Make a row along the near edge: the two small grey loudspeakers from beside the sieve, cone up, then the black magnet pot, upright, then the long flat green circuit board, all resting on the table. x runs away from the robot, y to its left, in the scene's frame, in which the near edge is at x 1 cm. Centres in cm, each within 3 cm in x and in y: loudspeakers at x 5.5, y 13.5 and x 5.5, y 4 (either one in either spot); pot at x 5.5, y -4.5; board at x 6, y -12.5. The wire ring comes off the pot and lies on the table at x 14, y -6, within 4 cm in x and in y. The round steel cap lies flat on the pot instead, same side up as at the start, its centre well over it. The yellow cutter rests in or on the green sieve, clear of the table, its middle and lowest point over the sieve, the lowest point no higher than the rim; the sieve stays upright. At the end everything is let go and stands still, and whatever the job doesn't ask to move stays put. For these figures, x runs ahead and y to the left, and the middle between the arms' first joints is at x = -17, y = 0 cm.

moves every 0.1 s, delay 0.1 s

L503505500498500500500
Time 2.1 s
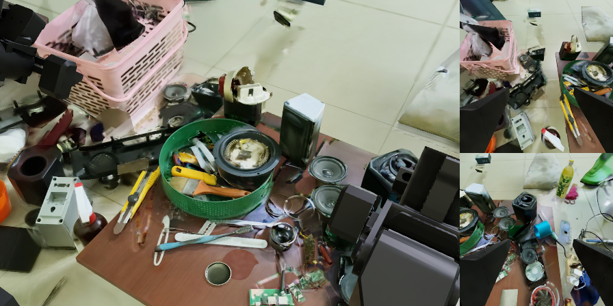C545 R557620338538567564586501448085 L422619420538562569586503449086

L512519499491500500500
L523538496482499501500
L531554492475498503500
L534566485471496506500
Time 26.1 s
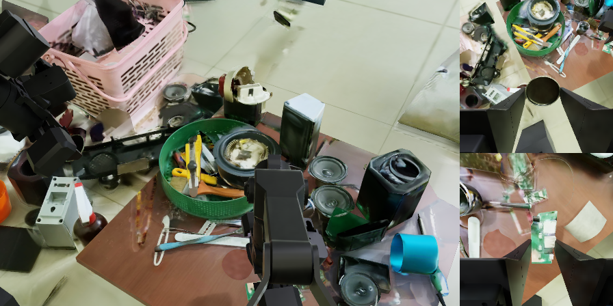C545 R512678345499600499524499403027 L434629381541587528555501416043

R483508484501467500500
R482509483501465500500
R483510482500466500500
R486508483500468500500
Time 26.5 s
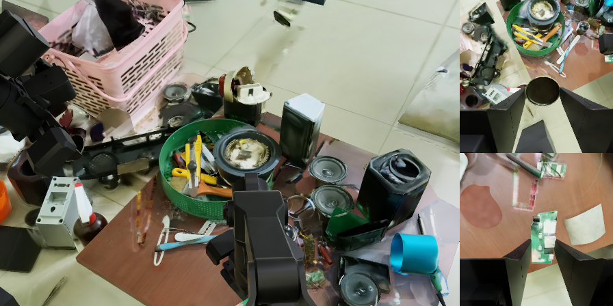C545 R504681339499600499565500424027 L434629381541587528555501416043

R488507484500472500500
R491505488500479500500
R494503493500487500500
R498501497500495500500
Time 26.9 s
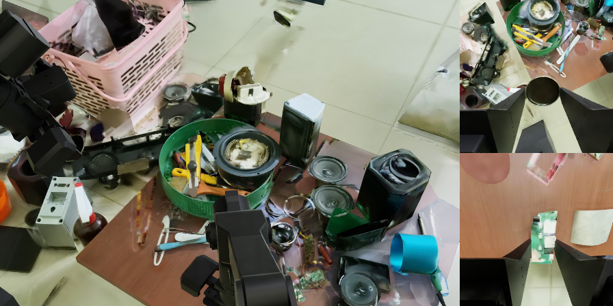C545 R500684334499600498585500448027 L434629381541587528555501416043

hold
hold
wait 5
R500506500
R500512500
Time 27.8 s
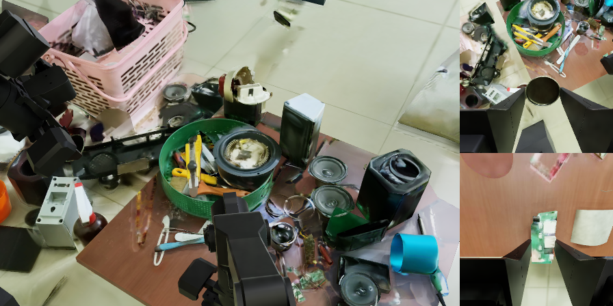C545 R500684334499600498586500448027 L434629381541587528555501416043

R500513500
R500508500500500500519
R500503500500500500519
R500500500500500500513
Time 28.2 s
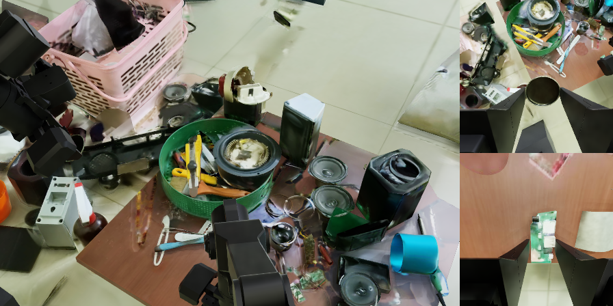C545 R500687334499600499586500448049 L434629381541587528555501416043

hold
hold
hold
hold
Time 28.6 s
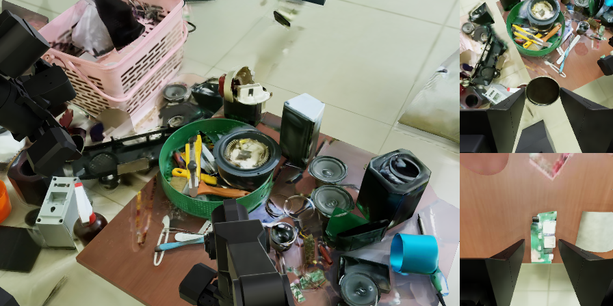C545 R500687334499600499586500448045 L434629381541587528555501416043

hold
R500490500
R500480500
R505465509500500500522
R510455517500500500522
R508469513501500500512
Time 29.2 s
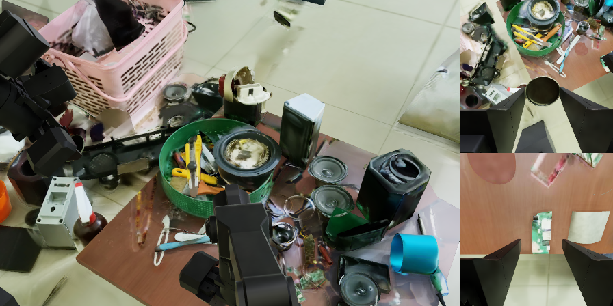C545 R502675338499600499585500448070 L434629381541587528555501416043

R503490504
hold
hold
hold
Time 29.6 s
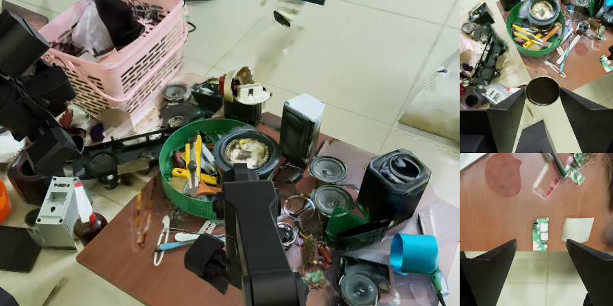C545 R503673339499600499586500448067 L434629381541587528555501416043

R501500504500499500500
R503499514501496500500
R507497527502492500500
R511496539504489500500
R516497546504487500500
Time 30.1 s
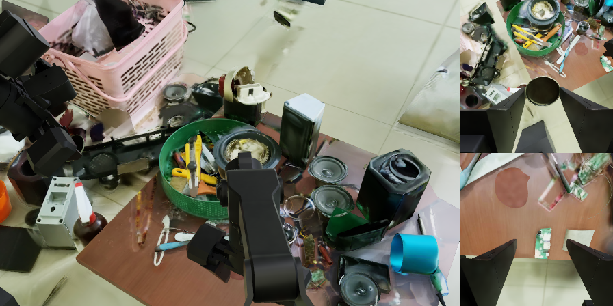C545 R505672346499600500589501454067 L434629381541587528555501416043

R520499551505485499500
R523501552505484498500
R526503549505485498500
R526505543504486498500
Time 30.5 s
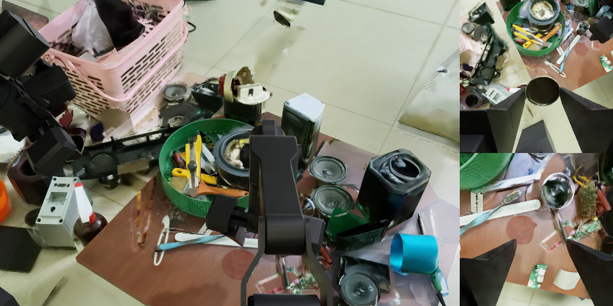C545 R514673369499600507597503476067 L434629381541587528555501416043

R523506535503487498500
R518505526503491498500
R511503515502494499500
R505501507
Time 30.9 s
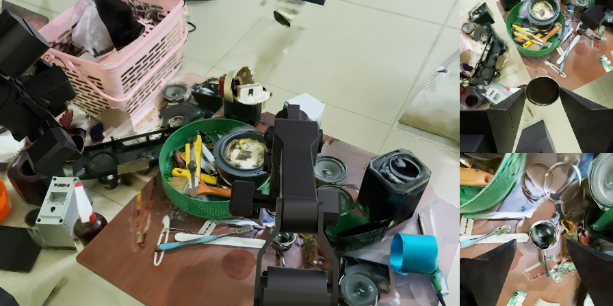C545 R521675379500599511599501489067 L434629381541587528555501416043

hold
hold
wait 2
R500506499
R500512499
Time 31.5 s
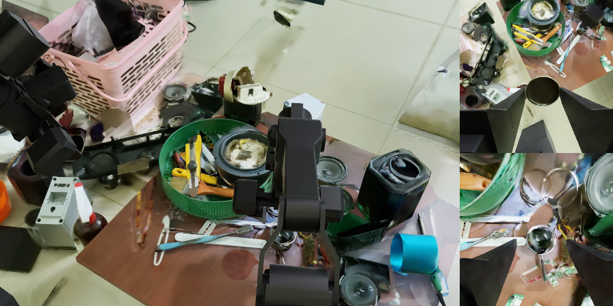C545 R522676380500599511599501490067 L434629381541587528555501416043

R501514498
R501512499
R500510499
R500508499
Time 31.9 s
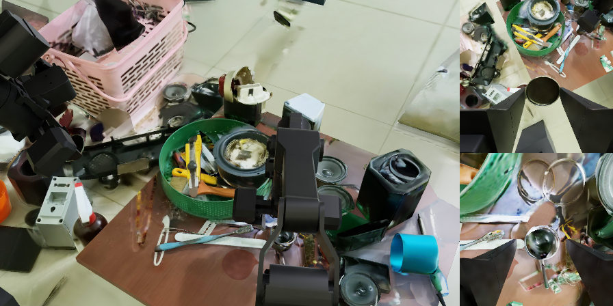C545 R522681379500599511599501490067 L434629381541587528555501416043

R500504500500500500476
R501500500500501500476
R501499500500500500489
hold
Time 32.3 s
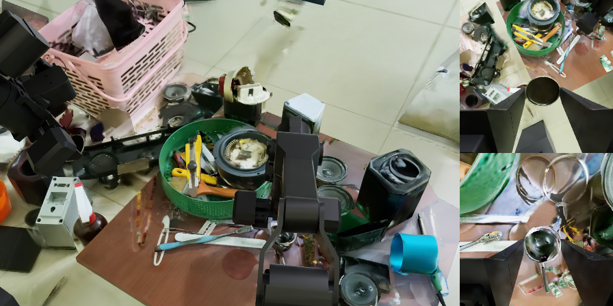C545 R522682379500599511599501490046 L434629381541587528555501416043

hold
hold
R497484496
R494468491
R496474494
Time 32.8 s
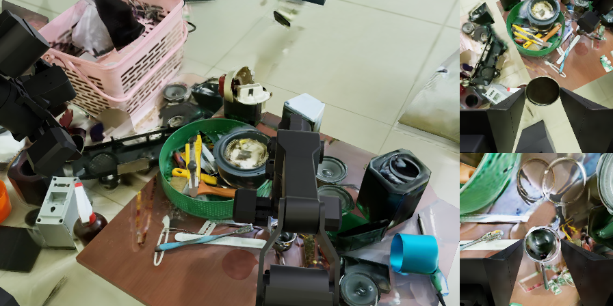C545 R521676378500599511600501490047 L434629381541587528555501416043

R499492496
hold
hold
hold
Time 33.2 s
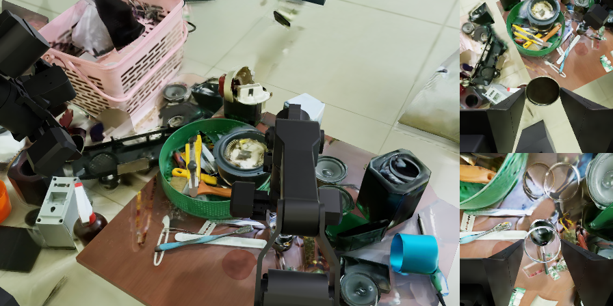C545 R521674377500599511600501490047 L434629381541587528555501416043

hold
R494502498500499500500
R479507492500495500500
R462513482500491500500
R452517473500487500500
R452520467500487500500
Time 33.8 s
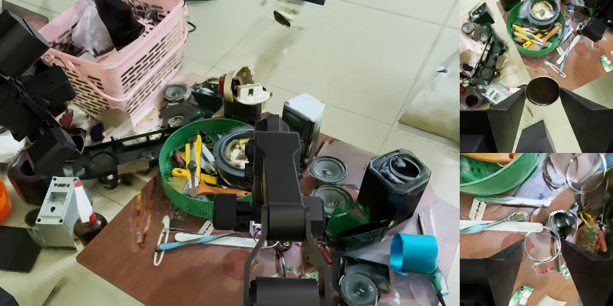C545 R510677372499599511600501499047 L434629381541587528555501416043

R460517468500488500500
R475512477500492500500
R491505490500497500500
R499500498
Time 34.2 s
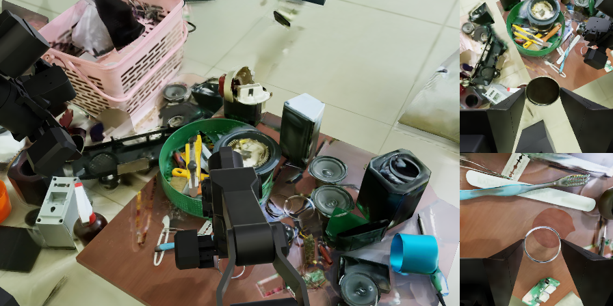C545 R496683362497599510599501512047 L434629381541587528555501416043

hold
hold
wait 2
R499506500
R500512500
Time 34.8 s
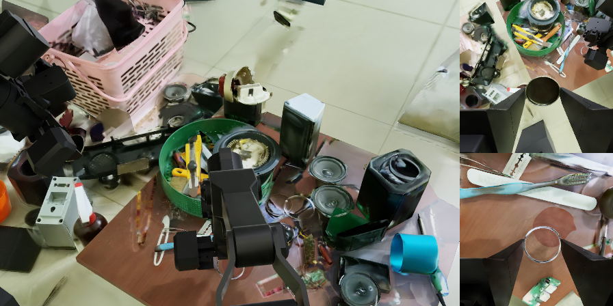C545 R496683362497599511599501513047 L434629381541587528555501416043

R500514500
R500509500500500500513
R500504500500500500513
R500500500500500500509
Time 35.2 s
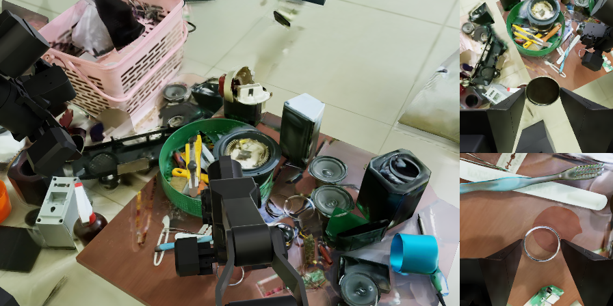C545 R496687361497599511599501513062 L434629381541587528555501416043

hold
hold
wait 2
R501492500
R500485500
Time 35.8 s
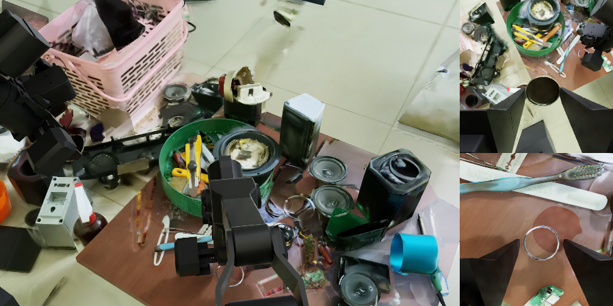C545 R496686362497599511599501513059 L434629381541587528555501416043

R509471506500500500507
R518461513500500500507
R515473510
R505491503
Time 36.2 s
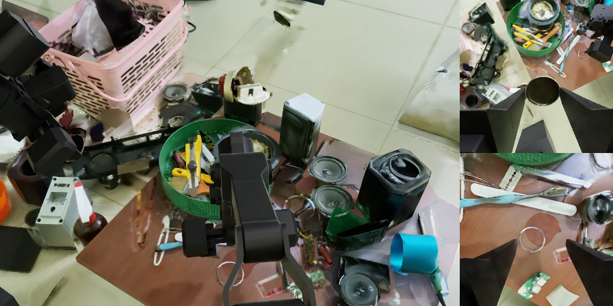C545 R502674365498599511599501512066 L434629381541587528555501416043

hold
hold
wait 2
R504501504500501500500
R519500517500507500500
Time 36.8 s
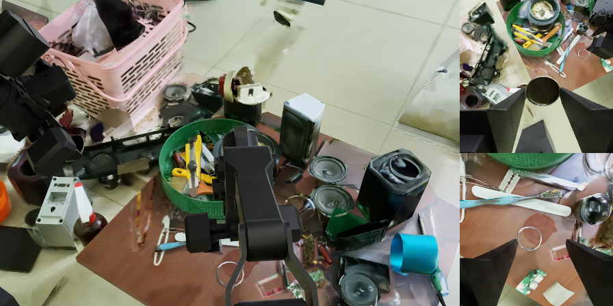C545 R502675365497599511599501512066 L434629381541587528555501416043

R536499531500512500500
R547501535500515500500
R546503530500515500500
R533502519500510499500
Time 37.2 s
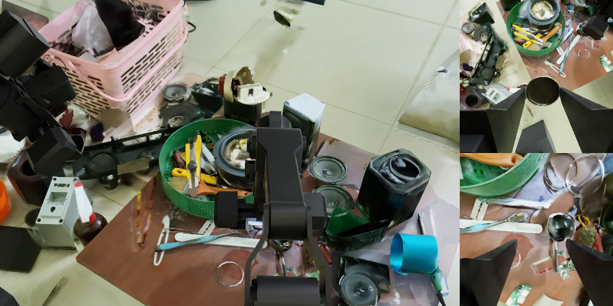C545 R516675376499599511600502496066 L434629381541587528555501416043

R515502508500504500500
R502500502
hold
hold
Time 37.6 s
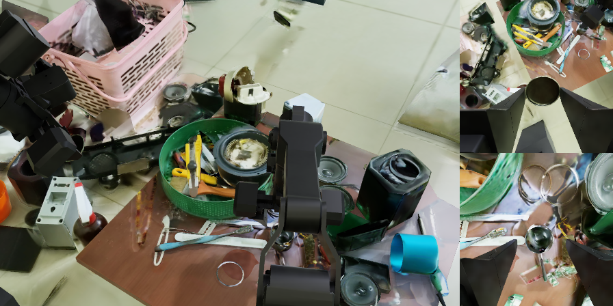C545 R522676379500599511599501489066 L434629381541587528555501416043

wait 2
R500506500
R499512500
R499515499
R499515499
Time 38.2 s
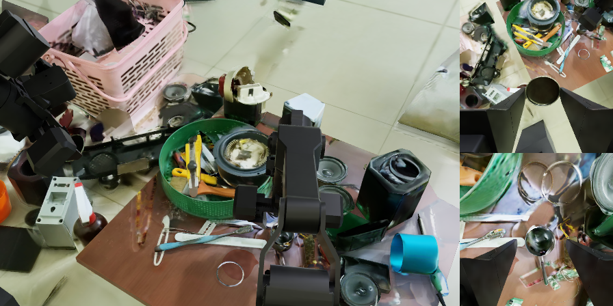C545 R522679379500599511599501489066 L434629381541587528555501416043

R499515499
R499510499
R500505499500500500470
R500502499500500500470
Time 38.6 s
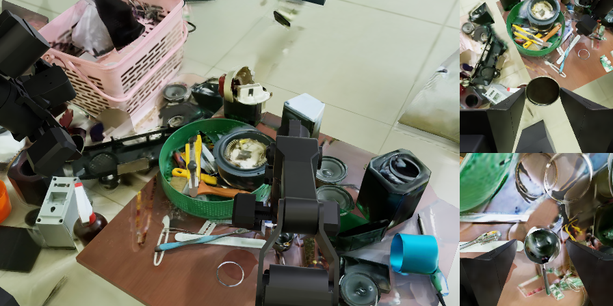C545 R522684379500599511599501490060 L434629381541587528555501416043

R500500499500500500483
R500500500500500499495
R500500500500500500494
R500501499499500500494
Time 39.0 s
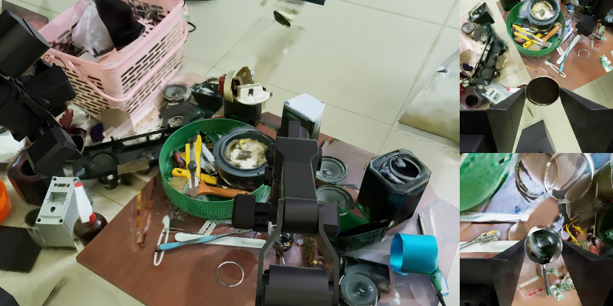C545 R521684378500599511599501490042 L434629381541587528555501416043

R495477496500500500504
R491454493
R493463495
R498486498
R501502500
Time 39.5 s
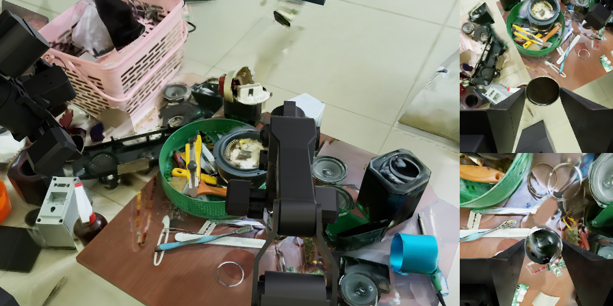C545 R519672377500599511600501490042 L434629381541587528555501416043

hold
hold
hold
R496500499
R486501495500496500500
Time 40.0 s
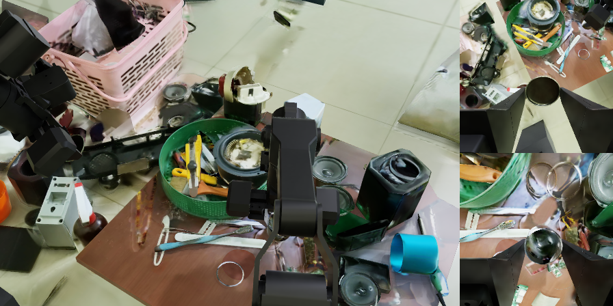C545 R519673377500599511599501490042 L434629381541587528555501416043

R473503488500492500500
R461505481500490500500
R455507473500488500500
R453508466500486500500
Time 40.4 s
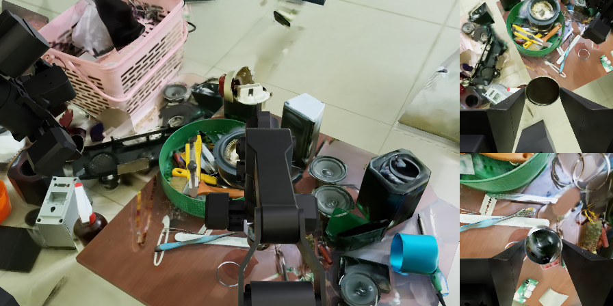C545 R505674370499599511600501503042 L434629381541587528555501416043

R453510462500485500500
R458511459500486500500
R464511459500487500500
R472511463500488500500
